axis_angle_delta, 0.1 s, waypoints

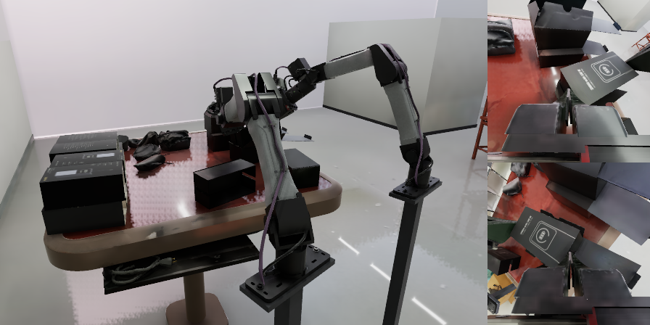R 530 -207 150, 68 39 -62, 26 -92 -29, 0. L 565 -19 133, 69 -67 -26, -62 -74 28, 0. Camera -371 769 469, 70 -62 -36, -67 -74 -1

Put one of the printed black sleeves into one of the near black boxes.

right position: 0.8 0.0 -0.2; rotation: 0.12 -0.97 0.20 1.0
left position: 0.5 -0.1 -0.2; rotation: -0.69 -0.66 -0.30 0.7
